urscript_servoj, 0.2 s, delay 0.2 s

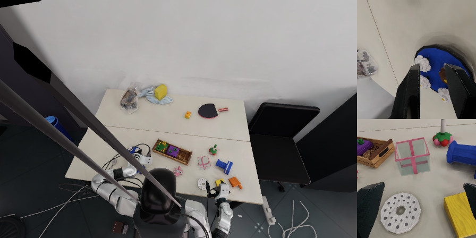R joints 38 -22 -38 -35 45 21 34, 182 -262 86, 93 21 -31, 16 -97 -17, 83. L joints -52 72 -59 -37 23 64 -43, 315 199 70, 63 10 -77, -77 11 -63, 26. Camera -119 -57 1012, 62 3 -79, 8 -100 3
servoj([0.6655, -0.3756, -0.6684, -0.6145, 0.7922, 0.3741, 0.5868]) # right
rq_move(0) # right
servoj([-0.9005, 1.2547, -1.0306, -0.6449, 0.3991, 1.1169, -0.7444]) # left
rq_move(175) # left

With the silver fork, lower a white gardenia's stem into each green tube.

servoj([0.3025, 1.1732, 0.2202, -0.6768, -0.1503, 0.6499, -0.2093]) # left
rq_move(177) # left
